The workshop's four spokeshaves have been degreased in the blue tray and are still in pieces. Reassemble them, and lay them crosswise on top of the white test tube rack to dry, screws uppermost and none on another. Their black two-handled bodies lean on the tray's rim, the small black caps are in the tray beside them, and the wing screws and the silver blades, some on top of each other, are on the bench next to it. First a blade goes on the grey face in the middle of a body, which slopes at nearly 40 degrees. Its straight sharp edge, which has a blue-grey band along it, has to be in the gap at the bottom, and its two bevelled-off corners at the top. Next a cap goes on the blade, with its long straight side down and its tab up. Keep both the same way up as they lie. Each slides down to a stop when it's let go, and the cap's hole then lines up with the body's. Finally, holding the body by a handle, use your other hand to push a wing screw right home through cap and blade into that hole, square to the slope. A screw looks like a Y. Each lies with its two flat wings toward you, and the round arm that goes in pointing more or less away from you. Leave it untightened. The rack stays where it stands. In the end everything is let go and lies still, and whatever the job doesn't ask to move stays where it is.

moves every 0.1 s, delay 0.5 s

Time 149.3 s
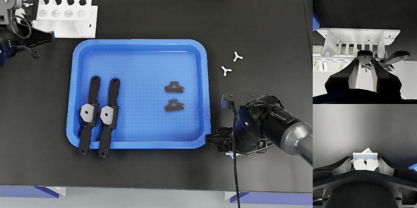C569 R547712305501600500400501501052 L423688370504566575400504502023

R499502502
R499502501
R500502501
R500502501
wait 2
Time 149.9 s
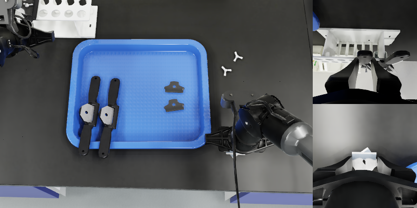C569 R547712305501600500400501501048 L423688370504566575400504502023

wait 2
R500501500499500500492 L500502500500500500516
R500501500499500500492 L500503499499500500516
L500503499499500500513
hold
R499491499
R498481499500499500506
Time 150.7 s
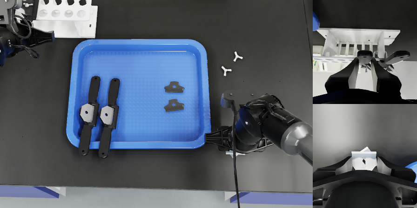C569 R547712305500600501400500501046 L423688370504566575400504502024

R492469500502493503500 L499493498
R486459501504487505500 L499485493
R475461504506481508500 L499476484
R468467505507479509500 L500469476
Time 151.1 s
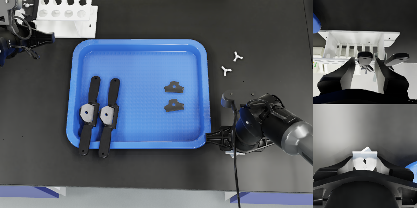C569 R547712306500600500400500501044 L424688369504568574400505502038

R464475506507479509500 L502478466500500500500
R462480506507481509500 L504490459499501500500
R468483506506485507500 L505498464
R467486507506485507500 L506504464499502500500
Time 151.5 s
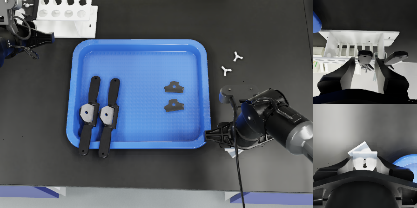C569 R544705307497600503400497493044 L424686368505568574400504502038

R463486509507485508500 L507506462
R466487509507486508500 L506507467499502501500
R464486509507486509500 L506507467
R462484510507485510500 L506508465500502501500
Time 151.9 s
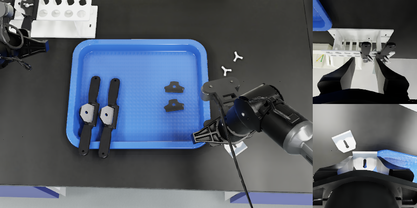C569 R534699308488599506405490471044 L424679357505567574400504502038

R465484509507486509500 L506508468
R463483509507486510500 L506509467499502500500
R461482509508485510500 L507510464
R464482509507486510500 L506511468498502500500
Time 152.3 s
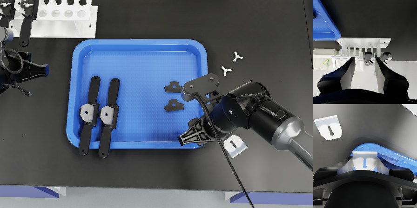C569 R525699310482598508412487455044 L425680345505568573400504504038

R460480510508485511500 L506513466497502500500
R456478510509483512500 L506514463496502500500
R464479508508487510500 L505514472496502500500
R461477508508486511500 L504514473496501501500
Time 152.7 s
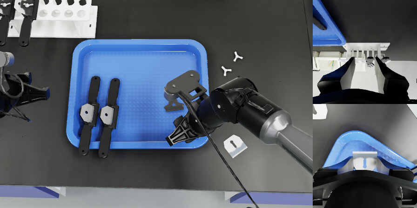C569 R516698312474596508421483441044 L427681333506567574400503506038

R457475509508484512500 L504514471496502501500
R450473510509480514500 L504514470495501501500
R448472510510479515500 L504515471495501501500
R449473508509479515500 L502514482495500501500
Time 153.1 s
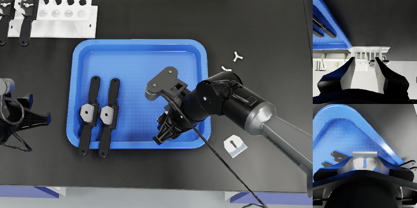C569 R506697315466594507434482427044 L429682322508566575400503508038

R453474506509481514500 L500512492495500501500
R463474503507486512500 L499511498495500502500
R469476500505488511500 L499510499496501502500
R472476499505489511500 L500510499496501501500
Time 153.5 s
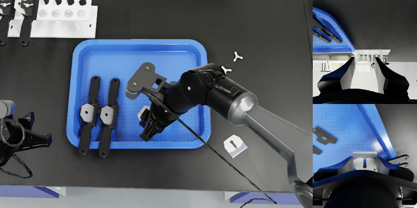C569 R495697318458591504451481415044 L430683312510566575401503510038

R473476498504490511500 L499510499495500501500
R475475497504491511500 L500509500496500501500
R481472497503494509500 L500507500497500501500
R483471496503495509500 L500505500
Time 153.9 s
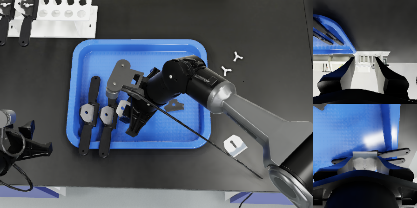C569 R483698322450587501471484406044 L431683309510566575401503510038

R483471496503496509500 L499503500
R482472496503495509500
R482472496502495509500
R482472497503495510500
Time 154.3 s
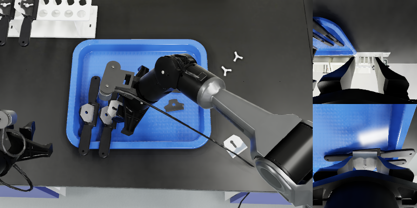C569 R478701323447585497481485403044 L431684309510567573401503511038

R484470495502497509500
R486468495502498509500
R487466496502499508500
R488465496502500508500
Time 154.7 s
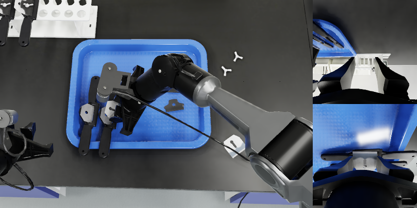C569 R476702323446584496486486402044 L431685309510568572401503510038

R488465496501500508500
R488465496501500508500
R490469496501500507500
R494476496501500505500
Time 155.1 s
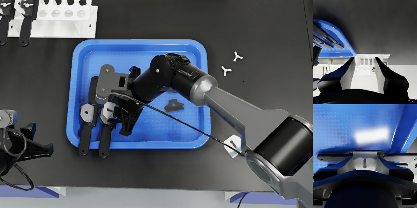C569 R475704323445583494490487401044 L431685309510568572401503510038

R497487497
R499495499
hold
hold
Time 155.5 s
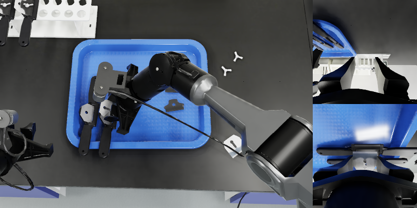C569 R473700323442581495490487401044 L431685309510568572401503510038

hold
R499507500
R499513500
R499516499
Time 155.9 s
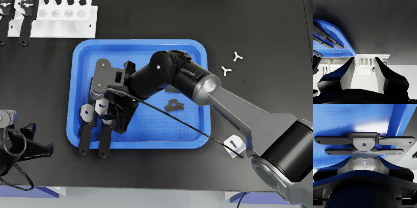C569 R472695323439579496491488401044 L431685309510568572401503510038

R499519499
R499520501
R500520501
R500520501
R499519501
